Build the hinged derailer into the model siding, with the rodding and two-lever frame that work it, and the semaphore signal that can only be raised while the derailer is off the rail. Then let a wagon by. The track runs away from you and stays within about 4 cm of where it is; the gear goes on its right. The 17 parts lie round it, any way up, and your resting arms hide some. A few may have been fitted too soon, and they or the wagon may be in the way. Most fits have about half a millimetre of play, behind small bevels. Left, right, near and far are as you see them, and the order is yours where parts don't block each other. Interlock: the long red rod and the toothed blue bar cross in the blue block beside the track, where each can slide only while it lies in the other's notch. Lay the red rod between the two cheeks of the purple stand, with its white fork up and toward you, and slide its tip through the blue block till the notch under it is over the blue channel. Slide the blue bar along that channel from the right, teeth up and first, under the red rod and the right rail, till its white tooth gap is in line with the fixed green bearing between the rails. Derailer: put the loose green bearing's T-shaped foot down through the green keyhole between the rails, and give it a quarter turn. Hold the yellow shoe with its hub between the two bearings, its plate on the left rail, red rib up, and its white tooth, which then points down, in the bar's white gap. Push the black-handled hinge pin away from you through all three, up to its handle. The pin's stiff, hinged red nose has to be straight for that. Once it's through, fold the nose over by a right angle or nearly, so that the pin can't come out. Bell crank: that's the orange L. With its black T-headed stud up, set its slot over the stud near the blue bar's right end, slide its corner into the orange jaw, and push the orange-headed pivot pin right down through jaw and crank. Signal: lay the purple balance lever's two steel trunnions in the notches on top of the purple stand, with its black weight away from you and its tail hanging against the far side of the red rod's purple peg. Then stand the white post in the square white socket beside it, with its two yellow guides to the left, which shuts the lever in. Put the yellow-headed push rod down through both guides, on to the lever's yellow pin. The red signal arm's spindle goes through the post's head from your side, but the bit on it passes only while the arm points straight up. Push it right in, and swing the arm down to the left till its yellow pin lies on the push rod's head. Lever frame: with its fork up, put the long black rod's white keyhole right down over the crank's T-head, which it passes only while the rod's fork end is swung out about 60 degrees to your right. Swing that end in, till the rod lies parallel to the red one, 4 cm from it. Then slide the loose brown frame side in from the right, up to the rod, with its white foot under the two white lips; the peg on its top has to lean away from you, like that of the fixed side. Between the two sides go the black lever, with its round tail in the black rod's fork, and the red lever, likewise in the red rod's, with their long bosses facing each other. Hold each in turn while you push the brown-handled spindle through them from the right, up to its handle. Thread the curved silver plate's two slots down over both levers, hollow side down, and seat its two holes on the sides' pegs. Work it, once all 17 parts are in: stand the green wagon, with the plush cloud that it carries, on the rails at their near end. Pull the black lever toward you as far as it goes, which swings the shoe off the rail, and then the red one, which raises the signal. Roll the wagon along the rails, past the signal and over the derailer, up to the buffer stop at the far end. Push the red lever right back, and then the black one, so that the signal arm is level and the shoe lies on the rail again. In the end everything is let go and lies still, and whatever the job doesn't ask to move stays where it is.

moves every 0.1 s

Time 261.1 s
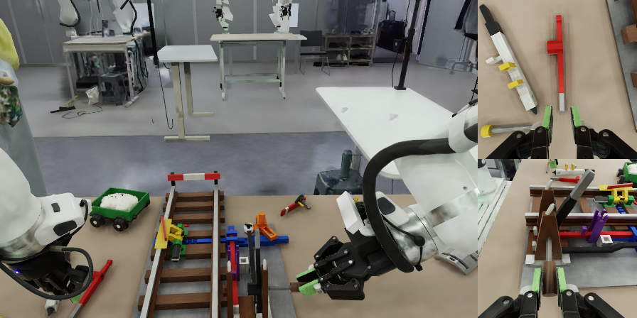C526 R524618366414550496495499600017e596505281 L418625367505595531599500484023e372507256

hold
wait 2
L500508502
L500516504499501500500
L501517505
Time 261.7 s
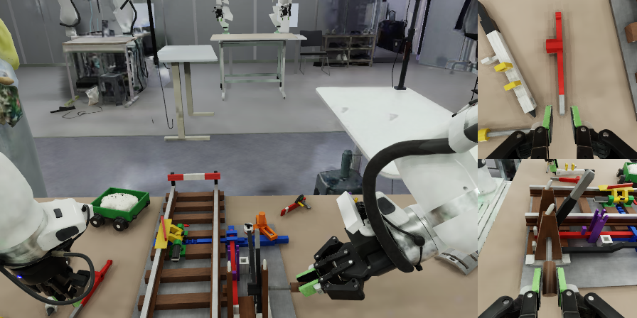C526 R524618366414550496495499600017e596505281 L419629368505595530599500484023e374506259

L501513506
L501508505
L500509504
L500508504
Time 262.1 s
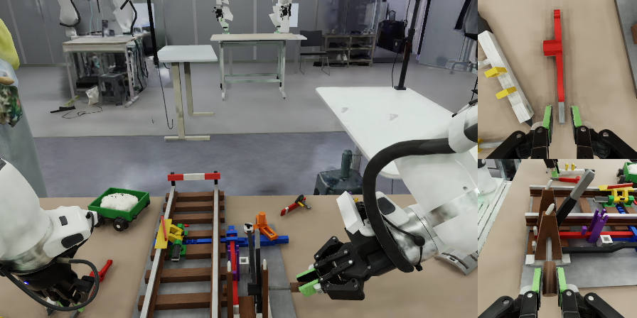C526 R524618366414550496495499600017e596505281 L419633369505595530599500483023e377504265

L500505503
L500505503
L501506503
L500507503
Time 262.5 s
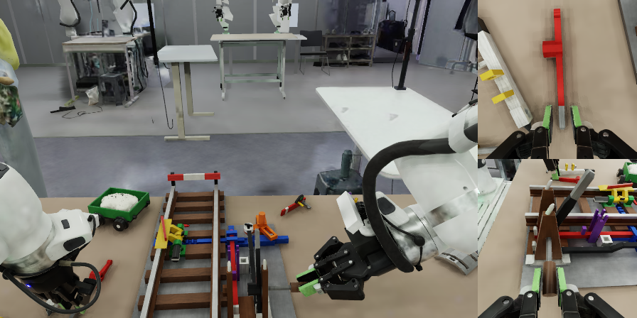C526 R524618366414550496495499600017e596505281 L419635370505595530599500483023e379504268

L500504503
L500501502
L500500501500500501477
L500501501500500501477
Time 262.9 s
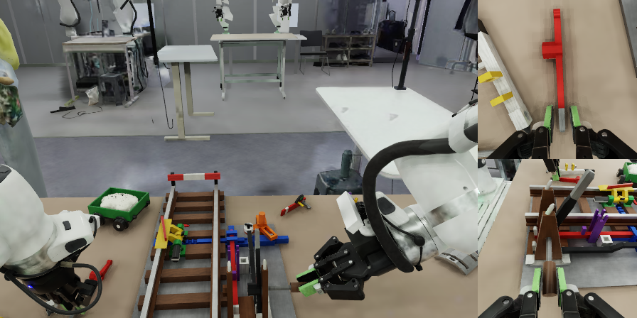C526 R524618366414550496495499600017e596505281 L419636370505595530599500483016e380503269

L500501501500500500479
L500500501500500500488
L500500501500500500492
L500500501500500500492
L500500501500500500492
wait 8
L501487500
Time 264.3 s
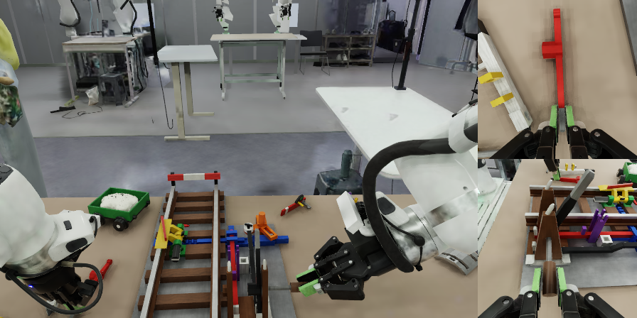C526 R524618366414550496495499600017e596505281 L419636371505595530599500484008e379504268

L502473500
L508469498502507503492
L512476497504515506492
L517484498504517507492
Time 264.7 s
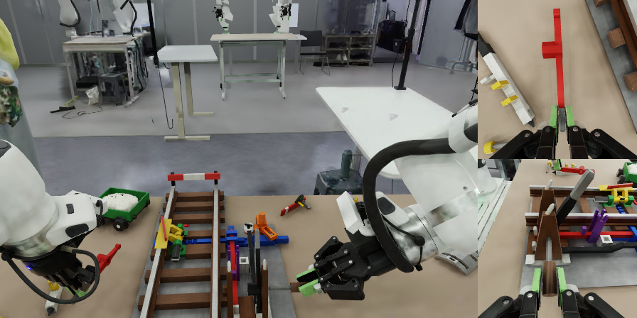C526 R524618366414550496495499600017e596505281 L423625371504594533595507469008e375505260

L517483500504516507492
L517480500505516507492
L516482499505517507492
L516483498504517508492
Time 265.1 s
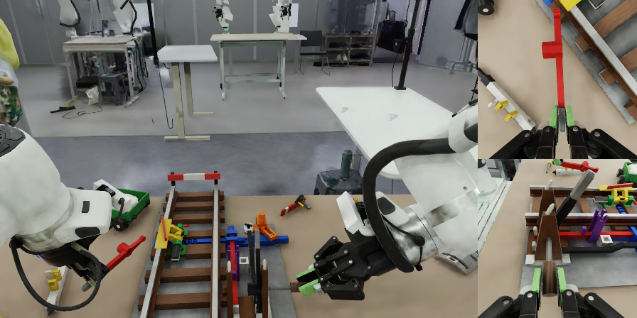C526 R524618366414550496495499600017e596505281 L430618371504592539583519447008e373506257

L516482499504516508492
L517481500505516509492
L516482500505516509492
L516482499504516509492
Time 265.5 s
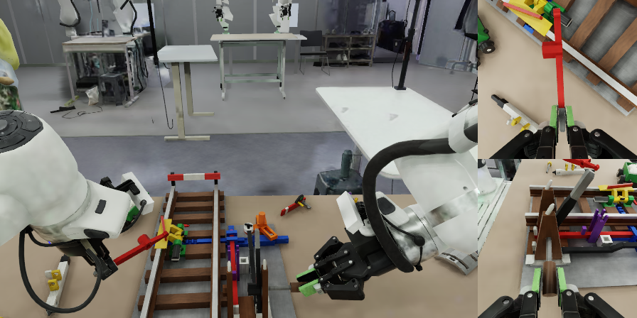C526 R524618366414550496495499600017e596505281 L438610371502590544564533430008e371507256

L516481499504516509492e492501502
L516481500504515509492
L516482500505515509492
L516482500504516510492
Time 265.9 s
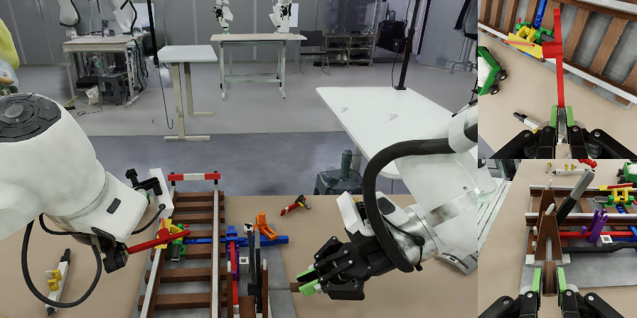C526 R524618366414550496495499600017e596505281 L445603371502587549540545420008e369507257

L516482500504515510492
L517481500504515510492
L517482501505515511492
L516483500504514511492
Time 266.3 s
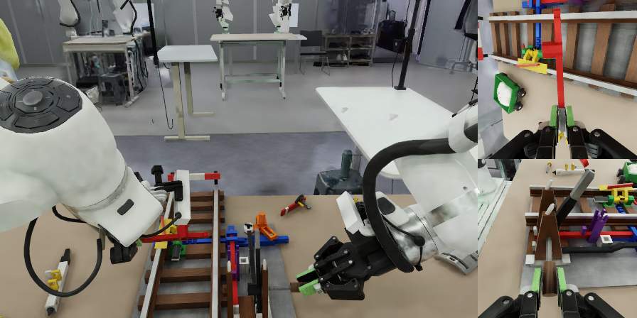C526 R524618366414550496495499600017e596505281 L453595371501584554513554417008e370507259

L516482501504514511492
L517482501504515511492
L517482501504515511492
L517482500504514512492
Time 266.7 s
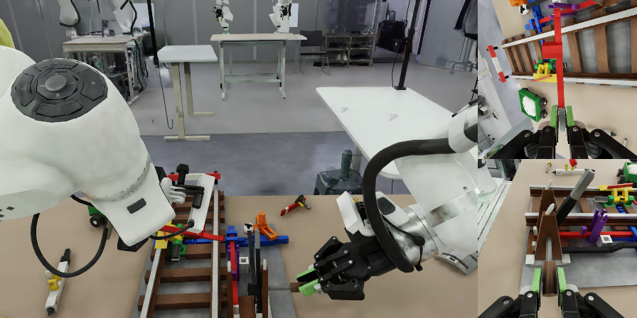C526 R524618366414550496495499600017e596505281 L460588371500581559484558420008e371506261

L516482500504514512492
L517484500504513512492
L516485501504513512492
L517485501504514513492
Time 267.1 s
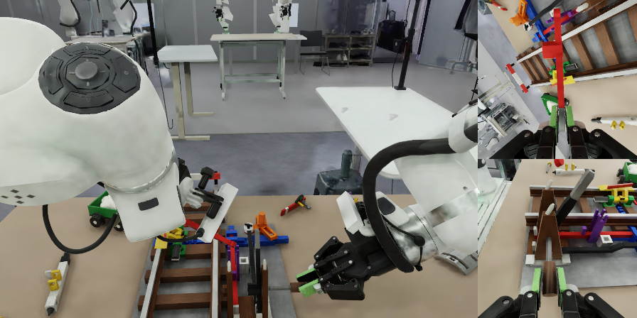C526 R524618366414550496495499600017e596505281 L468581371499577564457557430008e373505264

L517486501504514513492
L516487501504513512492
L517488501504513513492
L517490501504513513492
